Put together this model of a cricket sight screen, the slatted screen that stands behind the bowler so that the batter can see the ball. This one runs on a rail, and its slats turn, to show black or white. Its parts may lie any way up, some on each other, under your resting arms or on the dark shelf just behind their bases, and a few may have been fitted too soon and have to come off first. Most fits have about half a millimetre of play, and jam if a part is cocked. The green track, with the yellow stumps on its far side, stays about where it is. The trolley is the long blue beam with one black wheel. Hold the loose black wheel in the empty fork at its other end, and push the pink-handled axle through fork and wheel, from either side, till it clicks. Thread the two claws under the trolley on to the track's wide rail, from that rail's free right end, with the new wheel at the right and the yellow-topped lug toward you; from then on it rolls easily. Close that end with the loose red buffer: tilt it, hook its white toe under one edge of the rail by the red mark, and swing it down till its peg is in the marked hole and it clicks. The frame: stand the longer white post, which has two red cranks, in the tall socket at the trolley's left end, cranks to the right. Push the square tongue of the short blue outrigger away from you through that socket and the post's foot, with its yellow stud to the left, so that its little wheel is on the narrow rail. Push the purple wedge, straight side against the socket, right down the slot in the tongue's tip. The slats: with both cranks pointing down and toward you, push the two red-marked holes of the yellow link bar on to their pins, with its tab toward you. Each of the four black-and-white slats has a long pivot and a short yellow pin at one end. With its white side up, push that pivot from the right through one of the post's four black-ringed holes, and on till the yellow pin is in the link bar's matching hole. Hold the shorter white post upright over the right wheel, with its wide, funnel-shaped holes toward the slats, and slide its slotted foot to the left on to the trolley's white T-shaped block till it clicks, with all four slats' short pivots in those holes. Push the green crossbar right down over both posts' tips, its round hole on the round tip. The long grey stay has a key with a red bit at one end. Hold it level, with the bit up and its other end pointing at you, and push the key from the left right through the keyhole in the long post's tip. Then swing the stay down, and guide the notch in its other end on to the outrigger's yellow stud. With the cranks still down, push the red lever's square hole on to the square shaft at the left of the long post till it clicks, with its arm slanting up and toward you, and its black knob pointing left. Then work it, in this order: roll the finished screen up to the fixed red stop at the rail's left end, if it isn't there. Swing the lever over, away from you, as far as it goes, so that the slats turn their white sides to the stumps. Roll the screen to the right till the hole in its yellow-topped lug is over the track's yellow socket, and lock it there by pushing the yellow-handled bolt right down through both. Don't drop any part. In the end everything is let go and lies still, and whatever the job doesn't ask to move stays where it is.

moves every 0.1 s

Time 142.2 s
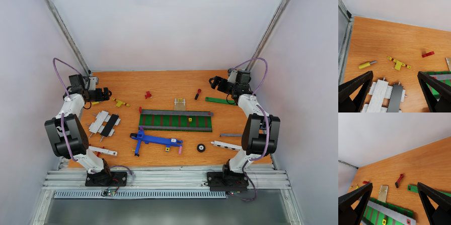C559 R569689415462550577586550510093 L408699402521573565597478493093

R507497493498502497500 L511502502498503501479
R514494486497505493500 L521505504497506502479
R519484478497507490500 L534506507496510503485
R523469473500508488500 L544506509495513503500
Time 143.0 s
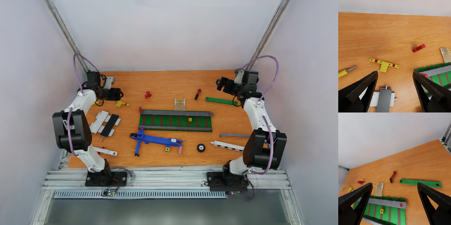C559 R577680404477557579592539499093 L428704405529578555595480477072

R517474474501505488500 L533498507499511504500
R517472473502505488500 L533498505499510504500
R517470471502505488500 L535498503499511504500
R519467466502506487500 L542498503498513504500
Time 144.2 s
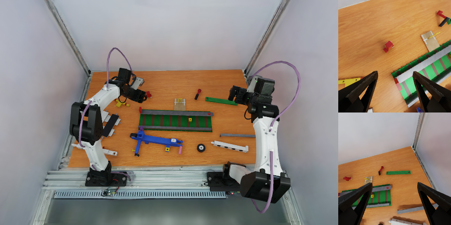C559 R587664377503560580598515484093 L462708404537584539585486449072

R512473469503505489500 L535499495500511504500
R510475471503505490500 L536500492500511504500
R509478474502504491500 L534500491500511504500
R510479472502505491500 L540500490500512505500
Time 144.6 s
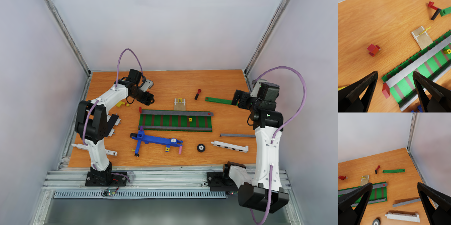C559 R589661369511559580598509480093 L473710401539586533579488440072

R509479477503504492500 L533499492500510504500
R507479481504503492500 L535500489500511504500
R506481484504502493500 L533500487499511504500
R506481485503502493500 L539501485500513505500
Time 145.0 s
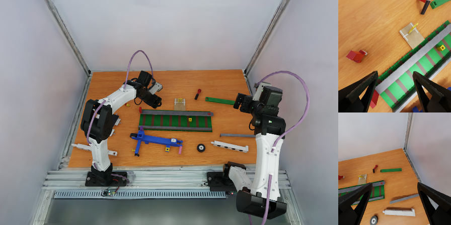C559 R591658363515557581597505478093 L484711397539588528573489433072

R505482488503502494500 L532499488500511504500
R504484492503502495500 L533501484500511504500
R504485495503501496500 L531501483500511504500
R503486497503501496500 L536501480500512505500
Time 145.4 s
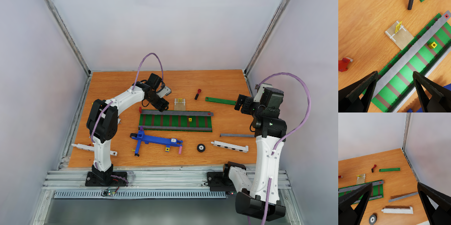C559 R591658361517557580597504477093 L494713392539589523566491425072

R503485497504501496500 L530500484500511504500
R502485498504500496500 L532501481500511504500
R502486498504500497500 L530501480500511504500
R502489499503500498500 L534502476500512505500
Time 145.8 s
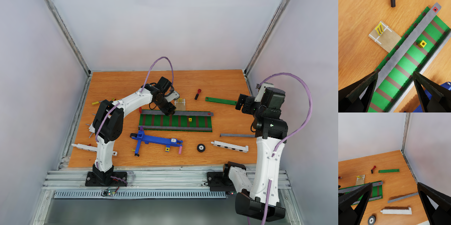C559 R592655361518555582597502477093 L504715385538591519558493419072

R501495500 L528500481501511504500
L529501477501511504500
L527501477501511504500
L531502474501512505500
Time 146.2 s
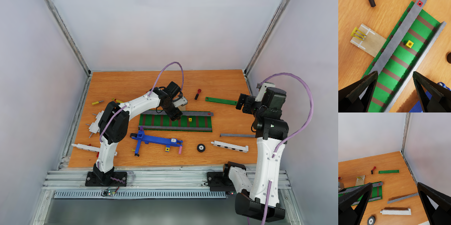C559 R592654361519554582597501477093 L512716379537592515550494414072

L526501479501511504500
L526502475501511504500
L524502473501511505500
L528502470501512505500
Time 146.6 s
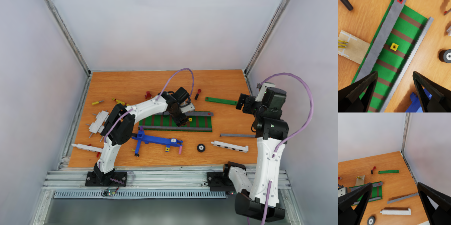C559 R592654361519554582597501477093 L520718371535593512541496409072

L524500475501511504500
L523502472501511504500
L520503471501511505500
L524503467501512505500
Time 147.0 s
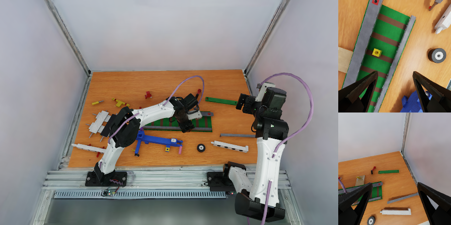C559 R592654361519554582597501477093 L528720361533594508530498405072

L520501473501511504500
L520502470501511504500
L518502469501511504500
L521502466502512504500
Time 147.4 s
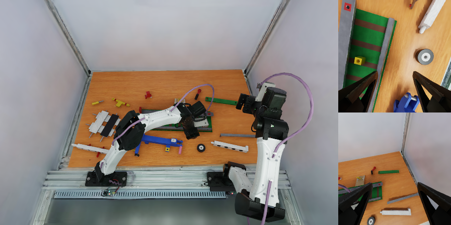C559 R592654361519554582597501477093 L535722352530595506520499402072

L517502471502510504500
L515502471501510504500
L511501477501508503500
L510500481501508503500
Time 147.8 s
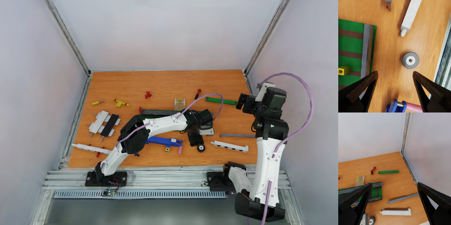C559 R592653361519554582597501477093 L540723343529596503511500401072

L509499482501507503500
L509499483501507502500
L507498486501506502500
L505498488501505502500
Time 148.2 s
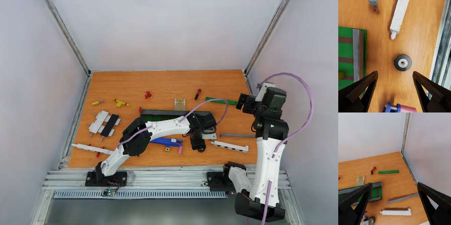C559 R592653361519554582597501477093 L542724339528596503506501400072

L505498490501504502500
L505499490501504502500
L505499490501504502500
L504498491501504501500
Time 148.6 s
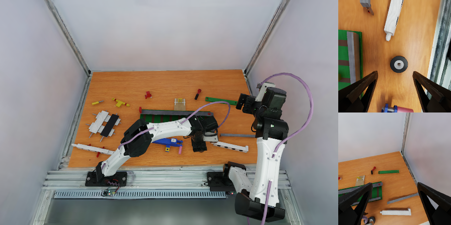C559 R592654361519554582597501477093 L544725336527596502504501400072

L503497493501503501500
L502497496
L502497497
L502497498
L502497498
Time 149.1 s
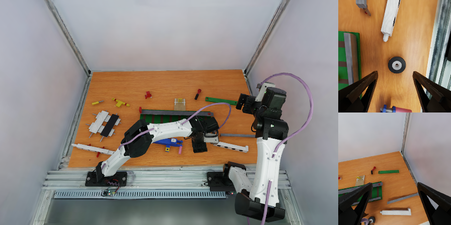C559 R592654361519554582597501477093 L544725335527596502503501400072

L502497498
L501497498
L500498498
hold
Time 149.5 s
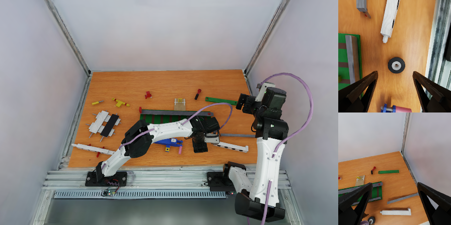C559 R592654361519554582597501477093 L545724335527596503502502400072

hold
hold
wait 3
L502504500501501498500
L504509500501501497500
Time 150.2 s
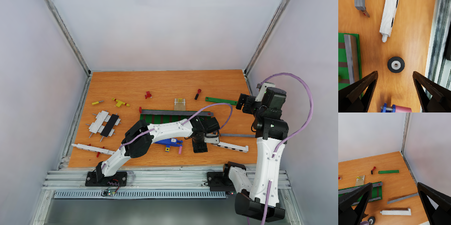C559 R592654361519554582597501477093 L544724335526597502501502400072

L503513499501502497500
L501518498
L500518498
L502516498
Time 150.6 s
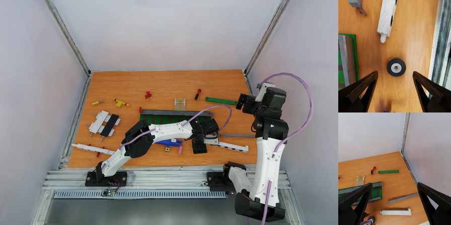C559 R592654361519554582597501477093 L545727335527596503500503400072

L503515499
L503517499
L501517498
L500518498
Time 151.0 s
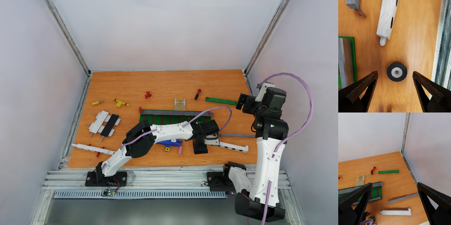C559 R592654361519554582597501477093 L546729335529596503500504400072

L499517497
L499516497500500501500
L498514497
L497511498
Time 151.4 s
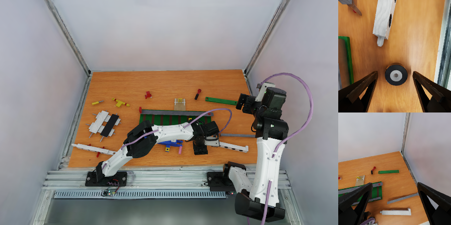C559 R592654361519554582597501477093 L547732335528596503500503400072

L497509498
L497508499
L497506499
L499503500
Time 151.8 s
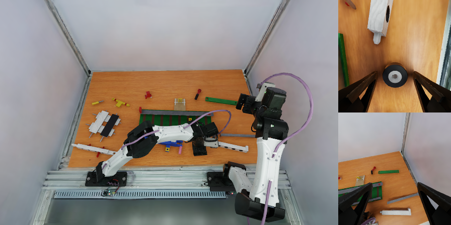C559 R592654361519554582597501477093 L546734334527596503499503400072

hold
hold
hold
L499499500499500501463
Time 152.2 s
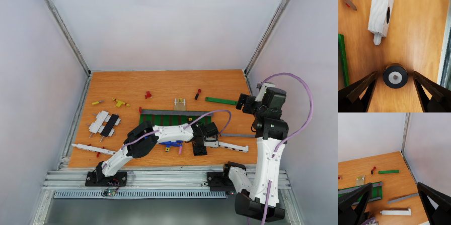C559 R592654361519554582597501477093 L546734334528596503500503400072

L499499500499500501463
L499499499500500501475
L499500500500500501490
L499500500500500501490
L499499500500500500490
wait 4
